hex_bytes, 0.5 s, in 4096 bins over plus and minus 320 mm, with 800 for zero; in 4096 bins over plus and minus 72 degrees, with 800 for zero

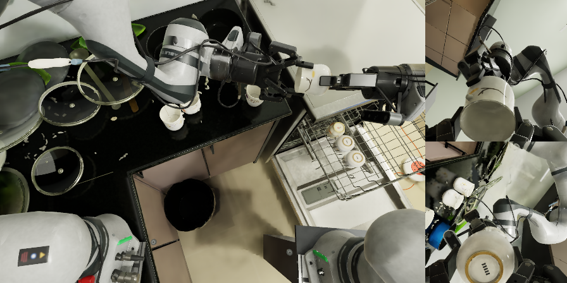R 225 496 316, -100 5 8, -8 -88 -47, 73. L 199 492 318, 94 -10 -33, 8 -86 50, 66. Camera 718, -4 94 33, 100 4 0

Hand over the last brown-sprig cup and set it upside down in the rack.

8027F77FA80E8057D9A457FF800802803804802A32
